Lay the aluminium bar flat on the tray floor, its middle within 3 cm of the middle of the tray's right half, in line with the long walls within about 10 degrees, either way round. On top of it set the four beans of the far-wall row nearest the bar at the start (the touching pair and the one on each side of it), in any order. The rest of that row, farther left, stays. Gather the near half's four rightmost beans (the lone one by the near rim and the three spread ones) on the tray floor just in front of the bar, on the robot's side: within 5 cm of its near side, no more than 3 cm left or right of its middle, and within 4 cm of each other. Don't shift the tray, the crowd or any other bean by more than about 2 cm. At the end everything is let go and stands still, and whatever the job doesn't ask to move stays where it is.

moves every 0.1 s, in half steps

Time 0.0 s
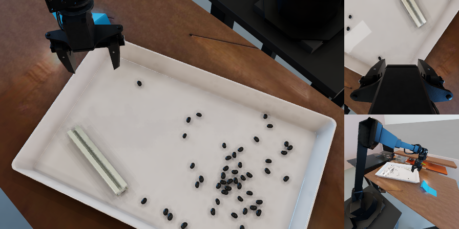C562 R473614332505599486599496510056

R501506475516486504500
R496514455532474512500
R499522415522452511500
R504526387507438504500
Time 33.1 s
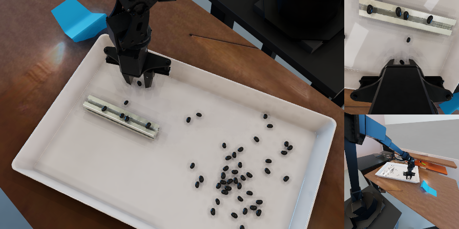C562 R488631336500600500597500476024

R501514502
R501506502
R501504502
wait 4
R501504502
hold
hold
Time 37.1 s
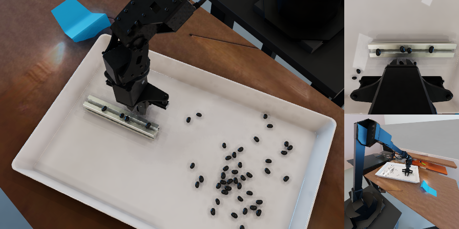C562 R488630324501600501590499457014

R534460497501512502510
R574456496500522500510
R599472489498520501506
R601492484497522503500
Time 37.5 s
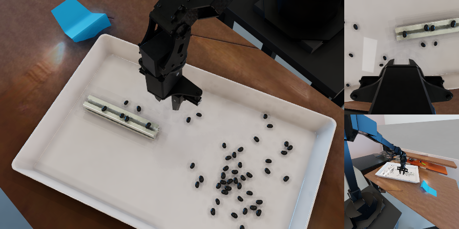C562 R503625323502600502581499442025

R576508489497516503500
R545516492497508503500
R524524497
R515530500501500498500
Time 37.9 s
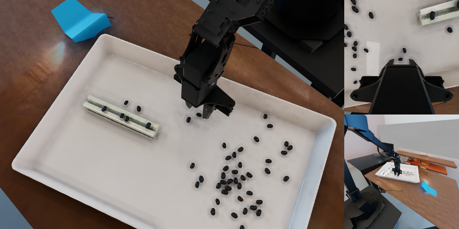C562 R512628322500600500577500437025

R506528500
R501524502
R501514502
R498506501
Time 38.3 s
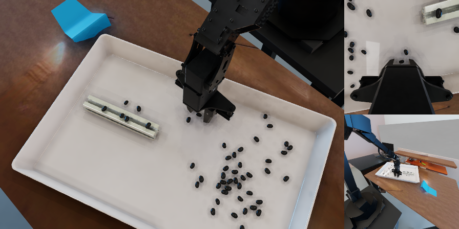C562 R512631322500600500577500437025

hold
hold
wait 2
R500502500500500500481
R500502500500500500481
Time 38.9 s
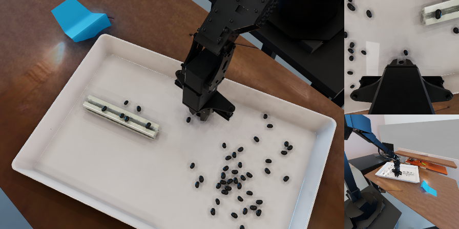C562 R512631322500600500578500437011

R499502502500500500492
R501502502
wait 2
R500482500
R498462499
R465462510
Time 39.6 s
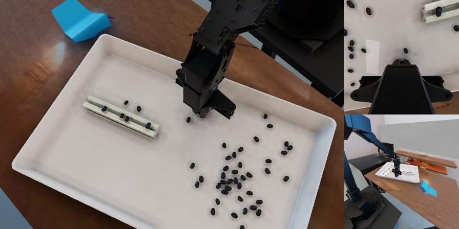C562 R512630322501600502578500438007

R434470523498502501500
R412480533501506502500
R401488538499510502500
R410500535500508500500
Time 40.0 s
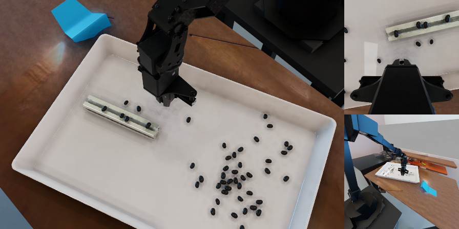C562 R497627326500600500578500437007

R418502533500508500500
R440506525
R457508516499504502500
R478510510
